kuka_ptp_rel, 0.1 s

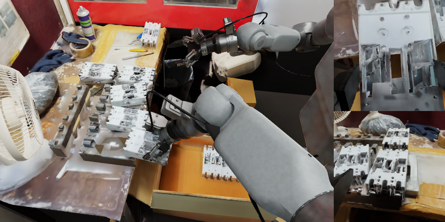R joints -66 46 23 130 54 -32 28, 545 -214 412, 95 14 -27, 14 -99 -2, 100. L joints -51 -47 90 -112 -145 14 -54, 555 129 352, 54 -5 -84, -11 -99 -1, 74. Camera 457 451 990, 8 -58 -81, -99 -13 0

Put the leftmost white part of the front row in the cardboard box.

L: PTP_REL {A1 0.11, A2 0.09, A3 0.06, A4 -1.11, A5 -0.02, A6 -0.75, A7 -0.48}
L: GRIP(33.7)
